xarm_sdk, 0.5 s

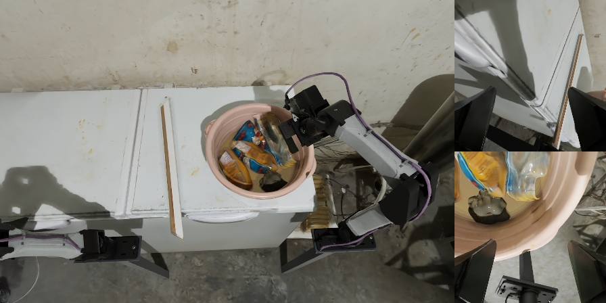R 288 -260 548, 40 8 -91, 42 -90 10, 87. L 66 671 426, 91 1 -42, 39 -44 81, 87. Camera -172 21 1338, 48 -3 -88, -4 -100 1
right.set_servo_cartesian([287.7, -259.6, 547.9, 173.8, -23.1, 27.5])
right.set_gripper_position(850)
left.set_servo_cartesian([65.6, 670.5, 426.1, 117.6, -24.0, 78.9])
left.set_gripper_position(850)

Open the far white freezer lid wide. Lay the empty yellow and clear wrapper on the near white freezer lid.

right.set_servo_cartesian([293.6, -243.3, 507.2, 172.2, -18.9, 30.1])
left.set_servo_cartesian([50.5, 716.5, 378.7, 106.0, -14.6, 93.7])
